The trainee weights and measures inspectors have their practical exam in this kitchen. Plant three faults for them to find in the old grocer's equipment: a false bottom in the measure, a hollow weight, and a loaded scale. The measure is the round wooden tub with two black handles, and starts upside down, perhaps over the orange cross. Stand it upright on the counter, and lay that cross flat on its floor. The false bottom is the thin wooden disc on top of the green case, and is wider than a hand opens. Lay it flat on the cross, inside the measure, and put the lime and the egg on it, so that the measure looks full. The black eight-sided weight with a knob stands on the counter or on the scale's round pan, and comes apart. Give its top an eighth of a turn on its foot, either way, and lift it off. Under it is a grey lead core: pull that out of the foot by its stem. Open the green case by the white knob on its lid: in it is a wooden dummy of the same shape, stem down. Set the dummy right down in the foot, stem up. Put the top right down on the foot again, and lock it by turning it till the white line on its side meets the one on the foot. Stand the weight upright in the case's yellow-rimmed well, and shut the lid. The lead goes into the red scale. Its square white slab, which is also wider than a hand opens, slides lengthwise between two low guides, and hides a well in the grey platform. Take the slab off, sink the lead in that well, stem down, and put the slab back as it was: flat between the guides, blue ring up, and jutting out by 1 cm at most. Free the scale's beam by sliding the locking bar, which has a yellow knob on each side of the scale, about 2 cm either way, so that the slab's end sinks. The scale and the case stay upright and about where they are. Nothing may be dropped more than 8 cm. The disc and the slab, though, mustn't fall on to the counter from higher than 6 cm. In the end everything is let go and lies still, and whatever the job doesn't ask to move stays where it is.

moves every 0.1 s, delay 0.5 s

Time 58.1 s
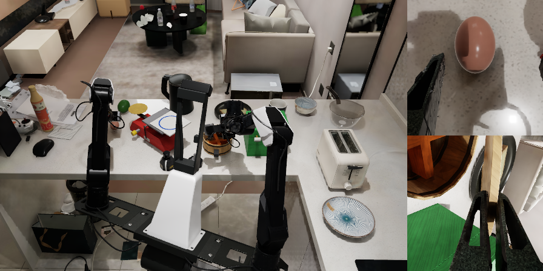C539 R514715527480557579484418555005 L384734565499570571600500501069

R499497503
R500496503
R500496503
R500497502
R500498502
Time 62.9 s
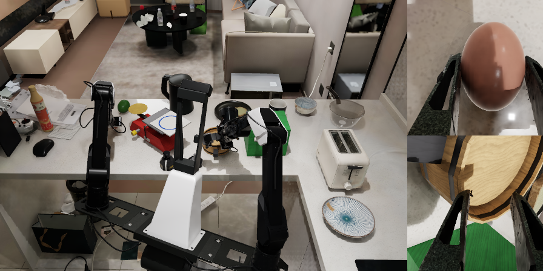C539 R513730521482574564480433572028 L382742570497573569600499506043

R507470490500506506500 L522465489502500502500
R510472490501508508500 L532464489503503501500
R512480492501509510500 L533465493504504501500
R512489492500509510500 L532472493502504500500
R508494495500505506500 L522482496502503500500
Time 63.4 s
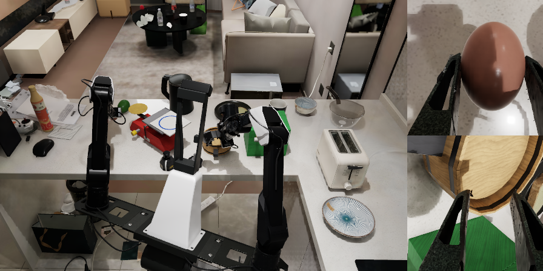C539 R514726520482575563482434573028 L384730569494571570600501507043

R507495495500505506506 L523483496502503500500
R509495495500508508506 L528483494501503500500
R511495494500509509500 L536478494502505500500
R507495496500506506500 L525483497503504500500
R507495496500506506500 L526487496502504500500
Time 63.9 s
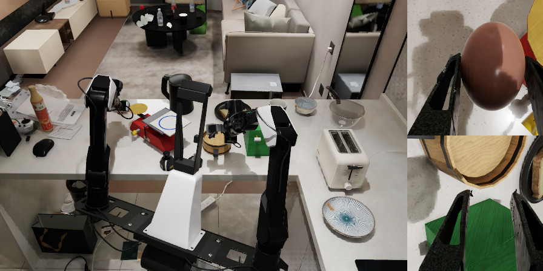C539 R518718516481573566501433574028 L397717564497570572600502503043

R509495495500508509500 L530488494501503500500
R511495495500509509500 L539484493501505499500
R507495496500506506500 L527487496502504499500
R506495496500505506505 L527489496502504500500
R508496496500507508505 L531490494501503500500
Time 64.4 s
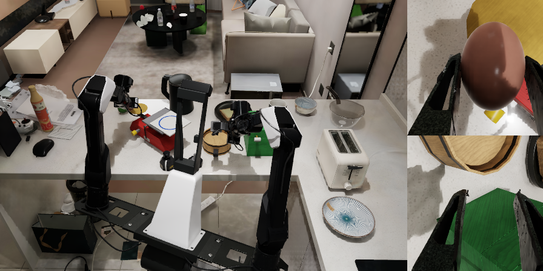C539 R522717514481571568519435573034 L409712562497569572600504500043

R511495496500509509500 L540489493501506499500
R507496497501506506500 L527492496501504499500
R506495496501506506500 L527496496500504500500
R507496495500508508500 L532496495500504501500
R510495495500509509500 L541495493500505499500
